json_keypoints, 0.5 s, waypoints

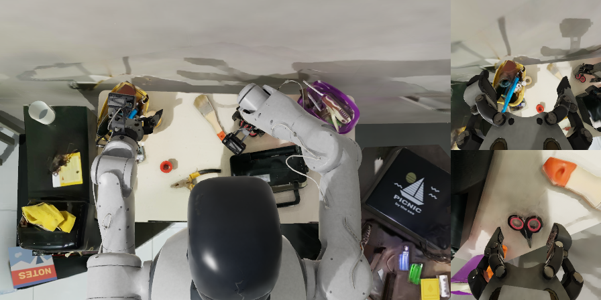R 453 -78 21, -4 4 -100, 67 74 1, 93. L 457 242 247, 81 -13 -57, -14 -99 2, 121. Camera 81 5 1758, 17 0 -99, -1 -100 0
{"right": {"points": [457.1, -83.3, 140.7, 414.7, -120.3, 20.6, 490.7, -36.7, 21.1]}, "left": {"points": [359.6, 257.1, 315.1, 447.1, 172.0, 248.4, 466.9, 311.1, 245.0]}}

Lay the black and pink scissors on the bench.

{"right": {"points": [457.3, -83.1, 134.1, 436.8, -96.5, 14.2, 469.0, -61.1, 14.3]}}
